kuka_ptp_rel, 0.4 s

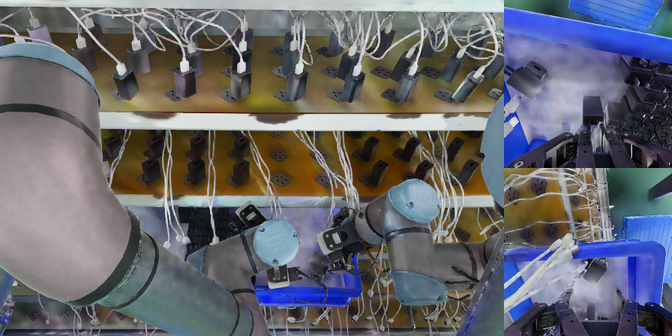R joints 91 -76 149 -180 -73 -78, 391 -183 -96, 30 31 -90, -95 17 -25, 64. L joints 17 -56 120 -166 -58 -76, 430 -48 -123, 57 -1 -82, -11 99 -9, 15. Camera -110 6 661, 71 -2 -70, -1 -100 1

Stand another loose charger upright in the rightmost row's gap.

R: GRIP(63.9)
L: PTP_REL {A1 0.90, A2 0.74, A3 0.92, A4 -1.56, A5 -1.15, A6 3.44}
L: GRIP(0.0)
